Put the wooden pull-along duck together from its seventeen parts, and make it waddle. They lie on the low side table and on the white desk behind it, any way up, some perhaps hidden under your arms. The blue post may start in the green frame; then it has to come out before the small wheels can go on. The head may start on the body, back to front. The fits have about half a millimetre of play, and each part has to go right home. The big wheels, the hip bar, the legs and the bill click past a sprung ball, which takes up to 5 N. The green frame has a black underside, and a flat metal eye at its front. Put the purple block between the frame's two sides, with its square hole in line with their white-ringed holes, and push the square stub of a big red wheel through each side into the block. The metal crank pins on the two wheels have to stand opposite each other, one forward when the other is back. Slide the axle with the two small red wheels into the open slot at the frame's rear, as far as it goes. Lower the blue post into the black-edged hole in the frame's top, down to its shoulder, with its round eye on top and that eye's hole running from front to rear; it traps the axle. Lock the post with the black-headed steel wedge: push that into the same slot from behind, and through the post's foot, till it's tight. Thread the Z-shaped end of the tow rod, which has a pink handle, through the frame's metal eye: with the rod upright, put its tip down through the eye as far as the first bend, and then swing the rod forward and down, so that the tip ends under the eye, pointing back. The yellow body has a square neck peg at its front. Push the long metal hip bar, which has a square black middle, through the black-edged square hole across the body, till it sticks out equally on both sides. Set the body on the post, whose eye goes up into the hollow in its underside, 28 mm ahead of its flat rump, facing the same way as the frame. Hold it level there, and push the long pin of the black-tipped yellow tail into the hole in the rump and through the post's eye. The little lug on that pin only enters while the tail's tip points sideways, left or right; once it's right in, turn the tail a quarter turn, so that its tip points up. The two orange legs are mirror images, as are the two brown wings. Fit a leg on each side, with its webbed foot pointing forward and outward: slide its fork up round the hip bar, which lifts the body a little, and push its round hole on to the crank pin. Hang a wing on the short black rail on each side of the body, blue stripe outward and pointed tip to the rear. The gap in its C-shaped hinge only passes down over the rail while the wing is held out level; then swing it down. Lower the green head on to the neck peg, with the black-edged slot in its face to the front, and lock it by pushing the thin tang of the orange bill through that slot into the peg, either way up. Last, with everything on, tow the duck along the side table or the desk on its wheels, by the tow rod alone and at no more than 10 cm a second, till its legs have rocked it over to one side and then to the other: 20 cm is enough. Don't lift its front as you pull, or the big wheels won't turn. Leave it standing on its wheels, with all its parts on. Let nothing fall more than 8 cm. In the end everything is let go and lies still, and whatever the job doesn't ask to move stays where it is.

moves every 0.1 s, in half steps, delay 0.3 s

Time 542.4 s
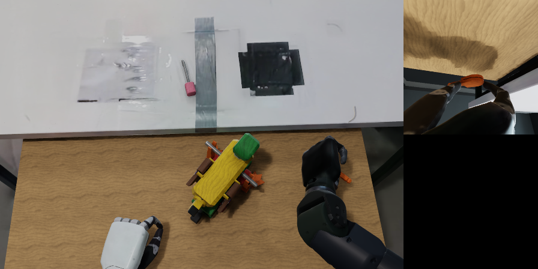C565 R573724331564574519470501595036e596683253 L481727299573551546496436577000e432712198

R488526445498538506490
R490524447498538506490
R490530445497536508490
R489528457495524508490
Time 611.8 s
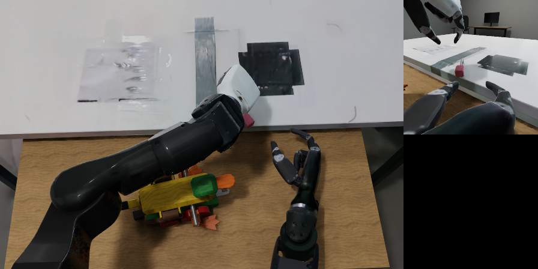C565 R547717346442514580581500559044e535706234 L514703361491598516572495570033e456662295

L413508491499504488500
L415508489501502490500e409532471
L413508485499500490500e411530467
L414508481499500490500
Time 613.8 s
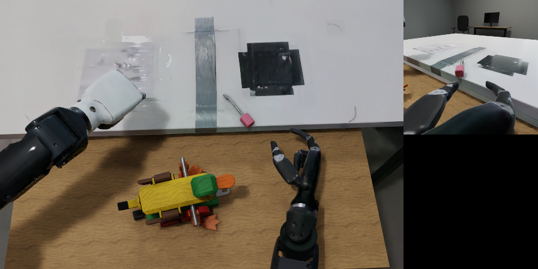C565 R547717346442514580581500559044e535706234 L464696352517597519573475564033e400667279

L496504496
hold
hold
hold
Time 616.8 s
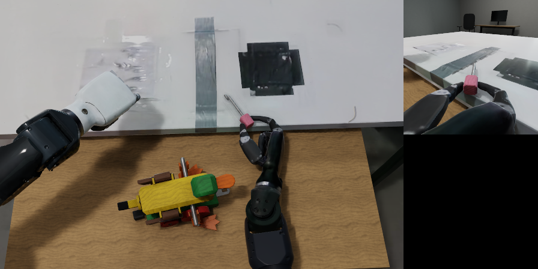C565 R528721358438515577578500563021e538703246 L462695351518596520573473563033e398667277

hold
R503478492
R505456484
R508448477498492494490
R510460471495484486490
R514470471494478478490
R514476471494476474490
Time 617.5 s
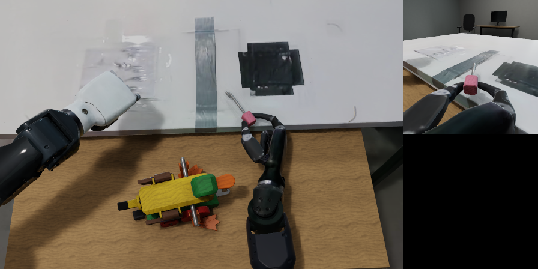C565 R529716357437515576577500564021e539704244 L462695351518596520573473563034e398667277

R510476471494474474490
R510474473494472474490
R510476473490476479490e472498502
R506478475490476481490e485498507
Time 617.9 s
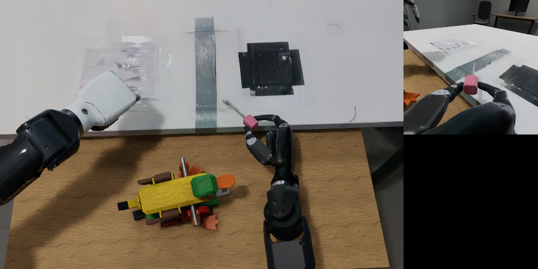C565 R529711351429529564565494576021e546705241 L462695351518596520573473563034e398667277

R502478476493476483490
R504478478494474478490
R508480475494474474490
R506482477494474474490e530492520
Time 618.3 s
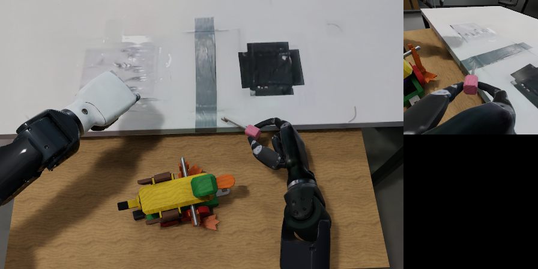C565 R530709345424546546548491588021e545705241 L462695351518596520573473563034e398667277

R502484478492472475490
R500484478494472476490
R504486478496472472490e524488524
R502492476494472472490e512488525
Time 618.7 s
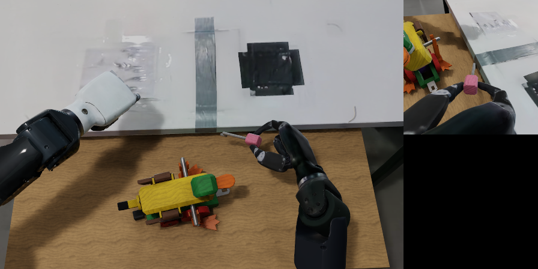C565 R530707340425560528529492595021e551705243 L462695351518596520573473563034e398667277

R496492478492472477490
R496492480494472476490
R500496480494472472490e524484526
R498500478494472472490e520484527
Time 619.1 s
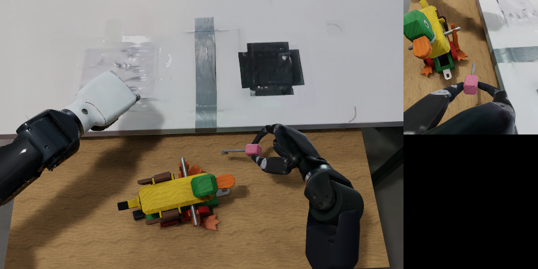C565 R529707334432573509508495600021e556702247 L462695351518596520573473563034e398667277

R494498478494474476490
R497500482494478478490
R499500486497482482490
R500498494499488490490
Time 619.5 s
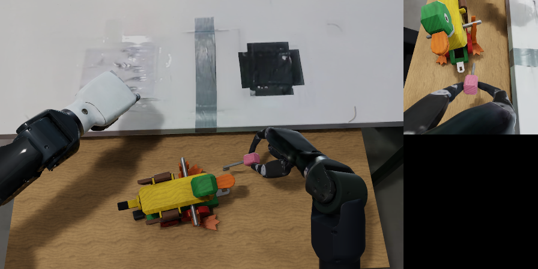C565 R528707329445583492488501599021e561700252 L462695351518596520573473563034e398667277

R500500494499490490490
R499502490497488488490e541480515
R499502486495484486490
R505502490495486484490
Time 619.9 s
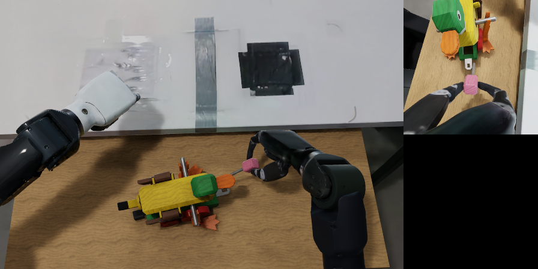C565 R528707327454588485478505597021e564697255 L462695351518596520573473563034e398667277

R504498496499492490490
R504500500500498494490
hold
hold
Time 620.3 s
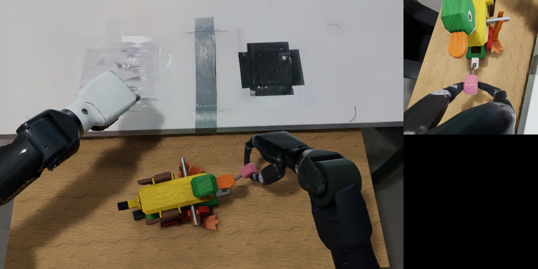C565 R527708324462590479470510595021e571694257 L462695351518596520573473563034e398667277

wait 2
R498504498502498500490
R494508498
R494508498
R492508499504498500490
R492512499
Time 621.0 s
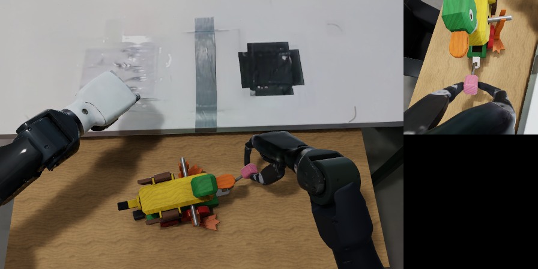C565 R527708324464591478469510595021e572693258 L462695351518596520573473563034e398667277

R494510496
R496506496
hold
hold
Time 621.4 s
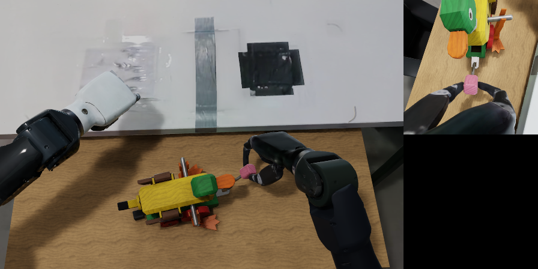C565 R526709324464591479469509595021e572694257 L462695351518596520573473563034e398667277

hold
hold
hold
hold
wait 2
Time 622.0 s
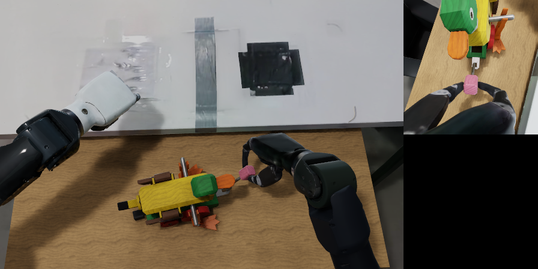C565 R526710324464591479469509594021e572694257 L462695351518596520573473563034e398667277

R498506500
R496510498
R494512496
R492512497
R492512499
R494512496
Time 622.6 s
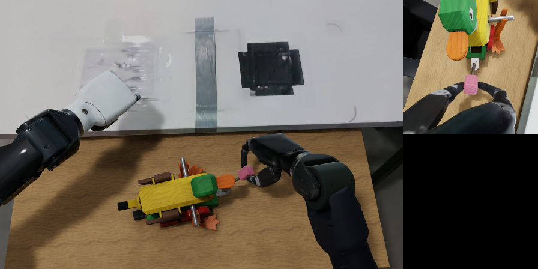C565 R525710324464591480468508595021e571695256 L462695351518596520573473563034e398667277

R496510496
R498506496
R500504498
R500504498
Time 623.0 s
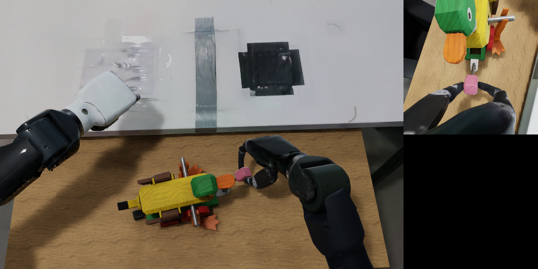C565 R524712324464591480468508595021e570696255 L462695351518596520573473563034e398667277

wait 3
R498506498502498498490
R494508498
R498510498500498504490
R504508500499500508490
R512508503497502514490
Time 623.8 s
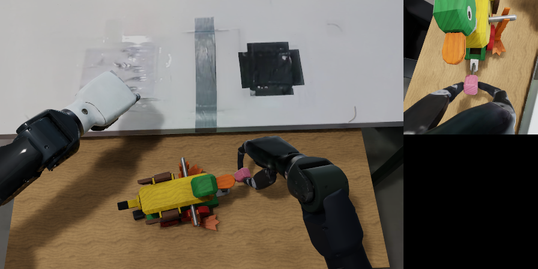C565 R524713323465592481468508594021e570696255 L462695351518596520573473563034e398667277

R516510505495502518490
R516508505497502512490
R518508505495502512490
R516504505495502516490e528494496
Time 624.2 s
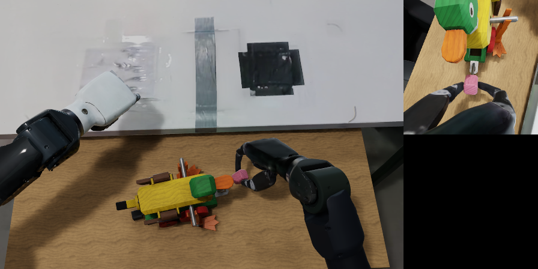C565 R523715323459589479466506594021e570697253 L462695351518596520573473563034e398667277

R516506505497502512490e528492496
R516504505
R508500503
R504498504
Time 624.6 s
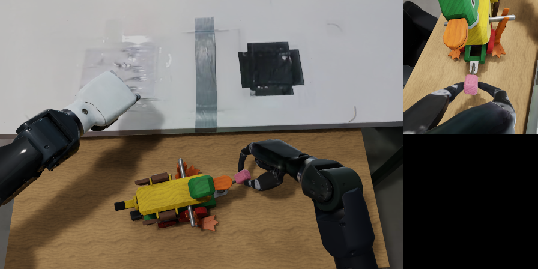C565 R525716324449583477465505594021e572697252 L462695351518596520573473563034e398667277

R504498504
R504498504
R504498502
hold
hold
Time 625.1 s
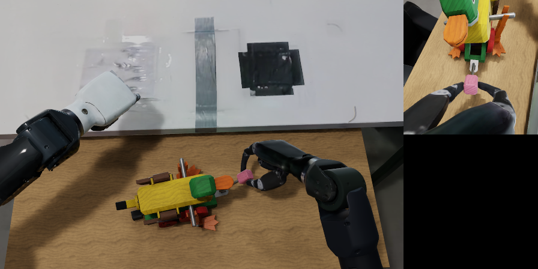C565 R526716324449583477466505594021e574696252 L462695351518596520573473563034e398667277

hold
hold
R504506502497502510490
R510512503496502520490
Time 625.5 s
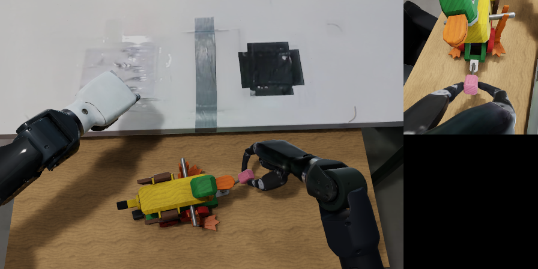C565 R526716324449583477466505594021e575696252 L462695351518596520573473563034e398667277

R516516505494502525490
R518518505492502525490
R518520503492502527490e518496495
R516520503492502527490e518494497
R516520505492502525490
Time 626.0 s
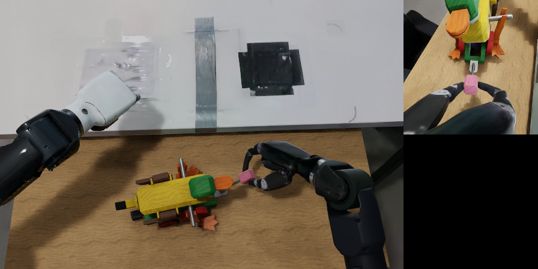C565 R527718324439575474465503593021e575696251 L462695351518596520573473563034e398667277

R510518505492500525490
R510522501490504523490
R510520497489510519490
R506514498493508511490
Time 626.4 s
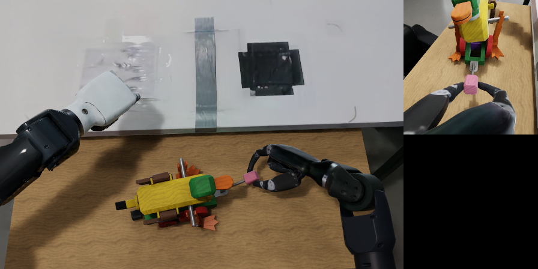C565 R530721325426561472465501594021e577696250 L462695351518596520573473563034e398667277

R502510496493510511490
R502510494491514515490e502510480
R502510494491512513490e505508482
R503514492491512509490
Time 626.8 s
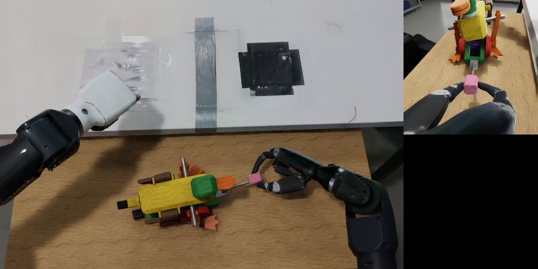C565 R532724325419552472469502595021e577696249 L462695351518596520573473563034e398667277

R505514492489514511490
R503512492491512511490
R500508494494506506490
R498504496
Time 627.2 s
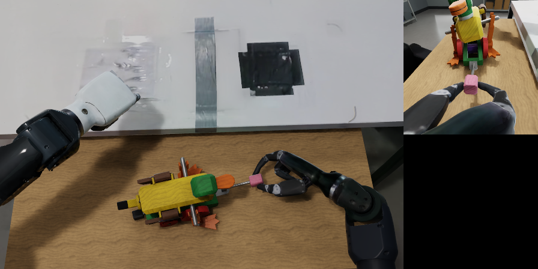C565 R533725324413544477477505597021e577698247 L462695351518596520573473563034e398667277

R496502498
R496502498
R496502498
hold
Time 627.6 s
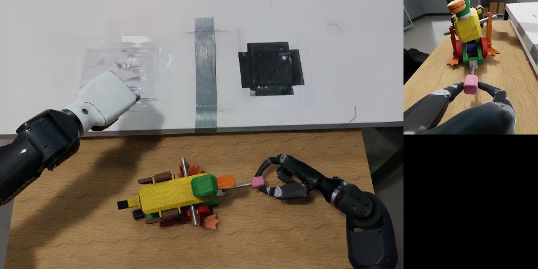C565 R534726324411540479480507598021e577699245 L462695351518596520573473563034e398667277

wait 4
R510500499500502500490
R518500501500504498490
R522502500500506498490
R524502500500506498490
R528500500500508498490
R528500502502508498490
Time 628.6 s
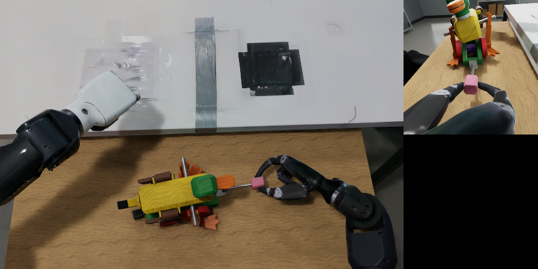C565 R534726323410539480481508598021e577699244 L462695351518596520573473563034e398667277

R528500502502508498490
R528500502500506500490
R528498502500506500490
R526496504502506498490
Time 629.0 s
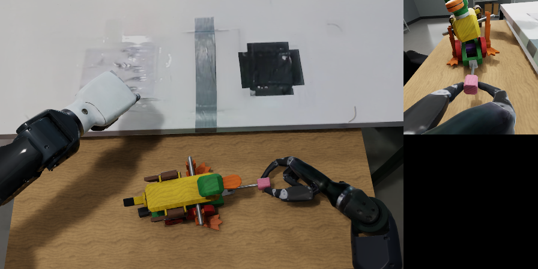C565 R538727323410539483485508599021e578699242 L462695351518596520573473563034e398667277

R524498502
R522498502500506498490
R522498502
R522498502500504500490
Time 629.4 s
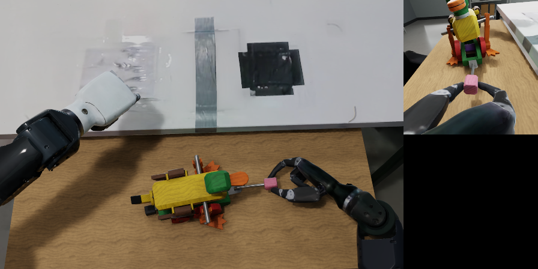C565 R541727323409539486488508599021e579699241 L462695351518596520573473563034e398667277

R520498502
R514498501
R508496501
R506496502
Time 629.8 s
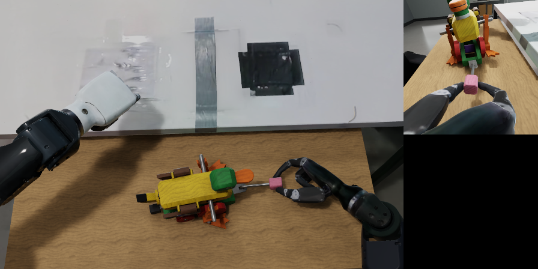C565 R544727323409539488491509599021e580699240 L462695351518596520573473563034e398667277

R506498502
R506498502
R504496502
R502498502
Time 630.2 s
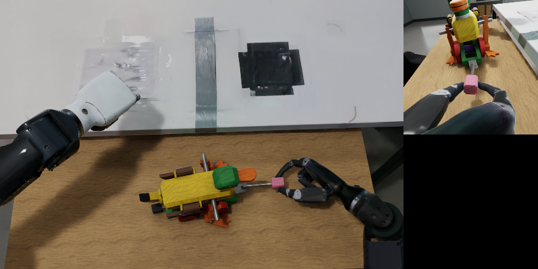C565 R545727323408539489491509599021e581699240 L462695351518596520573473563034e398667277

hold
hold
hold
hold
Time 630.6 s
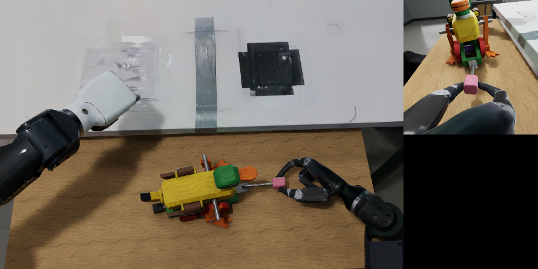C565 R545727323409539489492509599021e581699240 L462695351518596520573473563034e398667277

R512500499500502498490
R522502498498504498490
R532502500496506498490
R534502501496506498490
R532502502496506498490
R532502500496506498490
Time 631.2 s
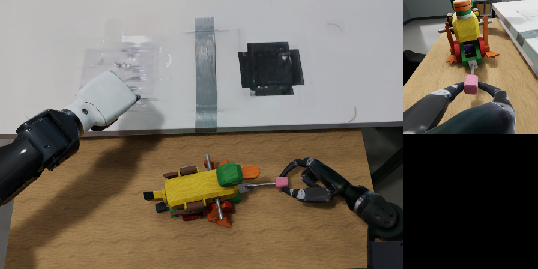C565 R548726324409540490493509599021e582698240 L462695351518596520573473563034e398667277

R532502500496506500490
R532502500498506500490
R532504500498506500490
R532504500498506500490
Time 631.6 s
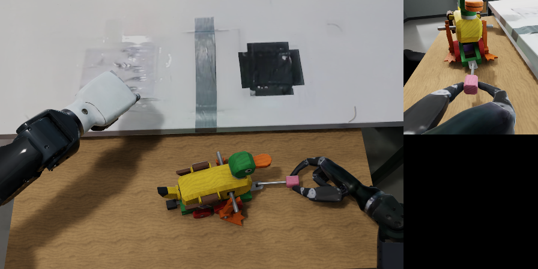C565 R553726324409541493496510599021e584697239 L462695351518596520573473563034e398667277

R532504500496506500490
R532502500496506500490
R530500502
R530500504498506500490
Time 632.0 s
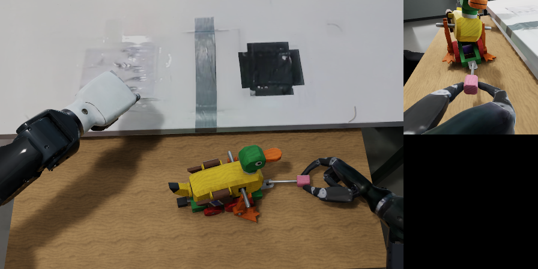C565 R559726324409540496500511599021e587696239 L462695351518596520573473563034e398667277

R530500502
R530500502498506500490
R530500502
R530500502498504500490
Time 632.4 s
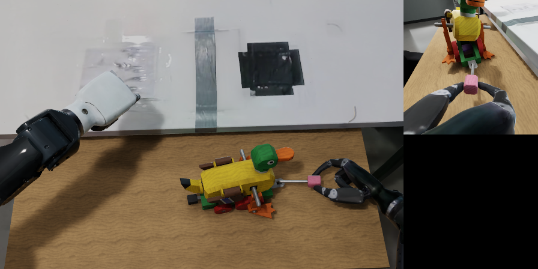C565 R565727324408540499504512599021e589695239 L462695351518596520573473563034e398667277

R530500502498506500490
R530500502498506500490
R530500502
R530502502498504500490
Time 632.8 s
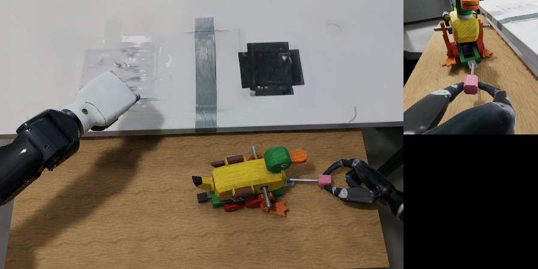C565 R571726325408540501507513599021e591694239 L462695351518596520573473563034e398667277

R530500504498506500490
R530500502498506500490
R530500502
R530500504498504500490
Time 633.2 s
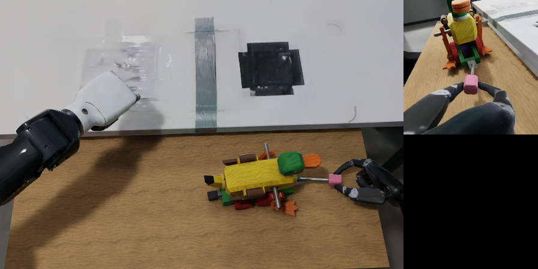C565 R577727325409540504511514598021e593692239 L462695351518596520573473563034e398667277

R520500502
R518498503
R516498503498502502490
R518498505
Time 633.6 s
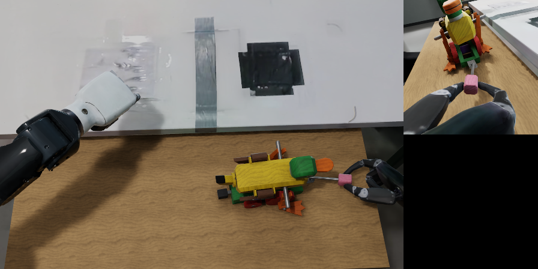C565 R582727325409540506513515598021e595691240 L462695351518596520573473563034e398667277

R512500503
R510498503500502500490
R510498501
R514498501
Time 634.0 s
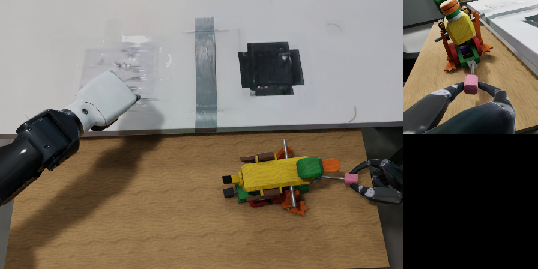C565 R585727325409540507515516598021e596689242 L462695351518596520573473563034e398667277

R516498503500502500490
R510500503
hold
hold
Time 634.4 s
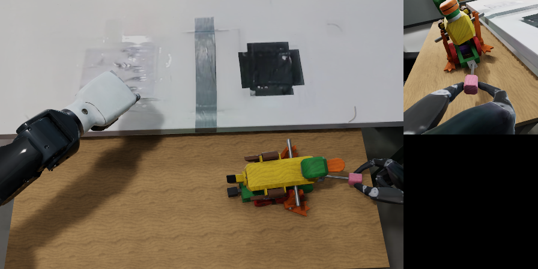C565 R588727326409540508515516598021e597688242 L462695351518596520573473563035e398667277

hold
hold
L521516488495496486490
L540534479492492471490
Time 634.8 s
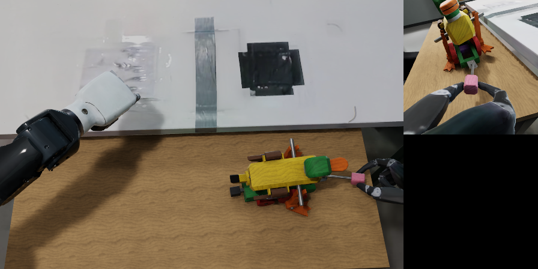C565 R589727326409540509516516597021e597688243 L462695351518596520573473563035e398668277

L552550470489492463483
L554560466487494463487
L552560466489492463486
L550556468489492463492
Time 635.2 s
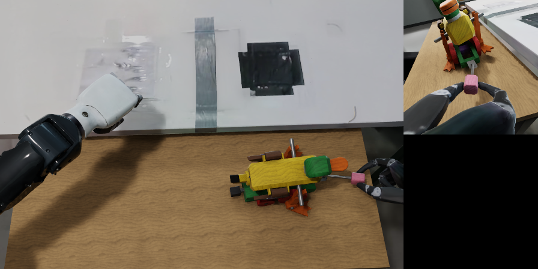C565 R589727326409540509516516597021e597688243 L465697350528594519567466566027e399672275

L553558460487492465493
L553556456487492467500
L541540463490494477500
L539540461490494477500
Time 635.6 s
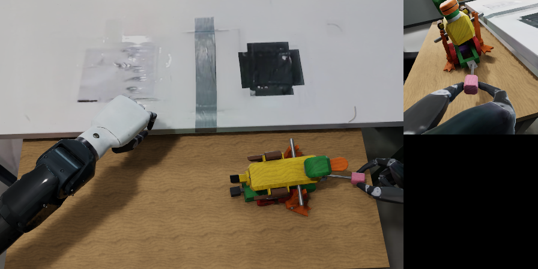C565 R589727326409540509516516597021e597688243 L475706344550585516555455570002e403684268

L543540461490490473500e544562444
L539540463490492477500e544556448
L545544456488492475500
L549544456490492471500
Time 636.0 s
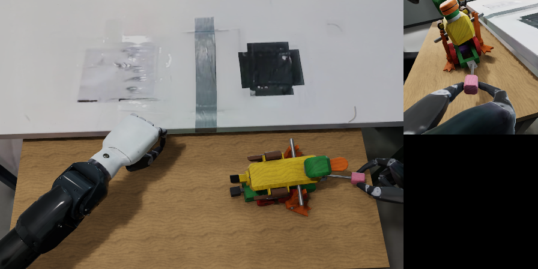C565 R589726326409540509516516597021e597688243 L482713339563576515543450575000e408693261

L539536463492494477500
L537540463488492477500
L539534465488488471500e556542442
L547538460485486467500e567544433
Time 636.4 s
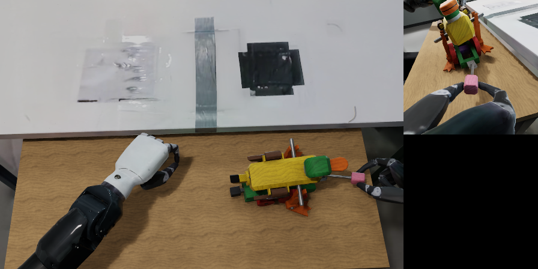C565 R589726326409540509516516597021e597688243 L490720332574565515530448580000e416703251

L551542456485486465500
L551542460488488469500
L550540466488490473500
L537524479491494483500
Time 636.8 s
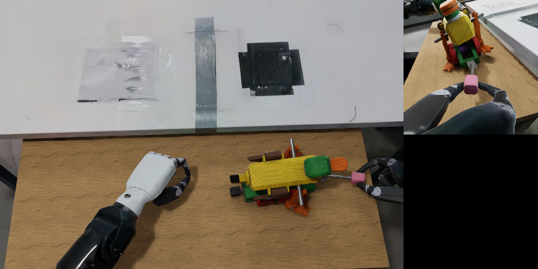C565 R589726326409540509516516597021e597688243 L497726326584551518514449585000e425709242

L535514491495498492500
L534508501
L536506503
L534502503
